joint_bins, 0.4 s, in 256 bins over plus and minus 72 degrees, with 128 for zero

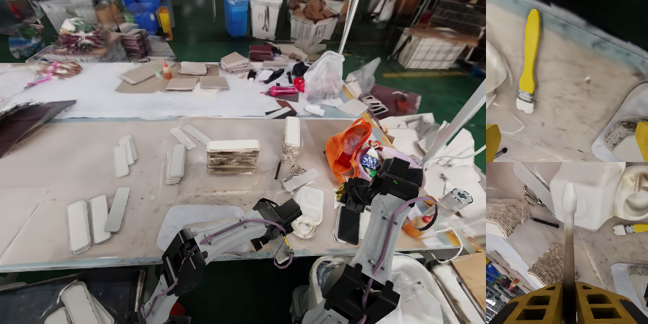R joints -29 100 113 -77 -28 79, 376 -347 287, 56 23 -80, -82 27 -50, 9. L joints -54 121 108 -63 -7 96, 292 -134 114, 25 -13 -96, -48 85 -23, 94. Camera -56 -38 879, 68 3 -73, 7 -100 2

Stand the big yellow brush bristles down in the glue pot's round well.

123 132 133 125 125 134 0 124 148 147 129 128 136 255
